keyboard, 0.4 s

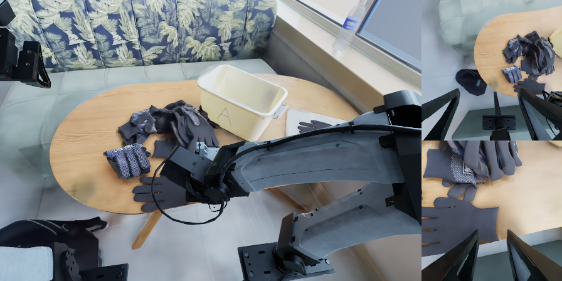R 25 503 291, -4 86 51, 100 1 6, 48. L -323 225 317, -9 87 48, 99 2 16, 98. Camera 544, 6 74 67, 100 -8 0

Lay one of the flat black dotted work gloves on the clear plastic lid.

R> f13 w4
